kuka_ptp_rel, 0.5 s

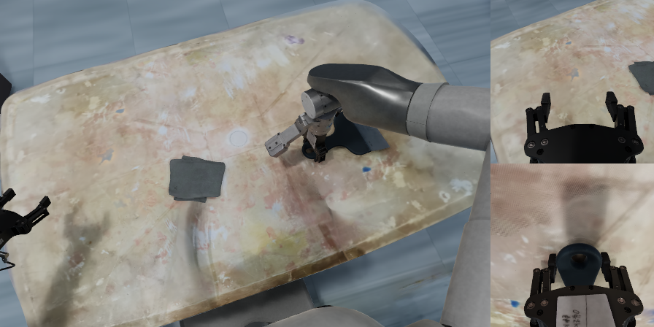R joints 97 43 -128 -82 22 25 56, 448 -299 18, 1 -9 -100, 99 11 0, 55. L joints 21 49 -29 -111 -39 34 -41, 446 349 209, 79 -46 -41, -50 -86 0, 69. Camera 127 3 820, 38 -13 -91, -32 -95 0

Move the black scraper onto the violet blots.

R: PTP_REL {A1 1.04, A2 -5.25, A3 0.90, A4 8.28, A5 -0.47, A6 -7.14, A7 4.61}
R: GRIP(13.5)
L: GRIP(69.5)
